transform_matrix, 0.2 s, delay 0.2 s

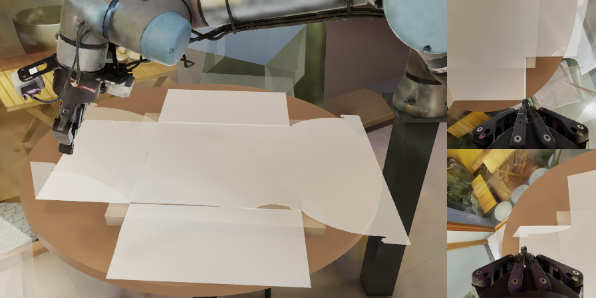R 856 -89 127, 29 -17 -94, -95 5 -30, 0. L 845 152 146, 29 -4 -96, 8 100 -2, 0. Camera 589 906 604, -3 -85 -52, -100 3 1
right matrix: -0.099 -0.952 0.291 0.856 -0.984 0.051 -0.169 -0.089 0.146 -0.303 -0.942 0.127; gripper: 0.000
left matrix: -0.953 0.078 0.292 0.845 0.069 0.997 -0.040 0.152 -0.294 -0.018 -0.956 0.146; gripper: 0.000

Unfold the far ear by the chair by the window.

right matrix: -0.089 -0.949 0.303 0.862 -0.991 0.055 -0.120 -0.088 0.098 -0.311 -0.945 0.114
left matrix: -0.939 0.070 0.337 0.865 0.081 0.997 0.019 0.128 -0.334 0.045 -0.941 0.151
